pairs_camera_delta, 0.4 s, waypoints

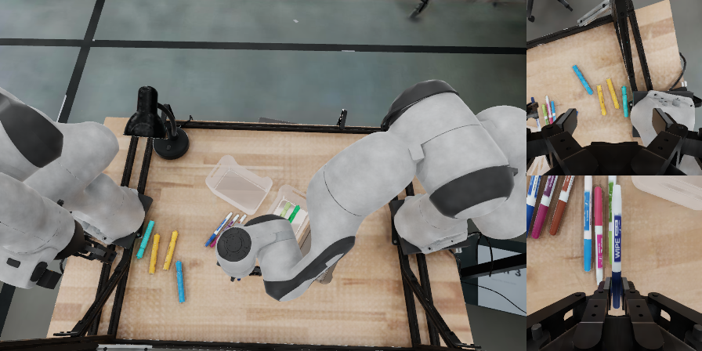R -65 275 949, -2 42 91, 97 22 -8, 11. L -359 159 679, -2 42 91, -95 -29 11, 85. Camera 1043, 2 -42 -91

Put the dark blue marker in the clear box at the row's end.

R: position x=-5 y=-21 z=-18 rotation rx=+0.2 ry=-2.2 rz=-5.8 grip=-10 | L: position x=-1 y=+0 z=+0
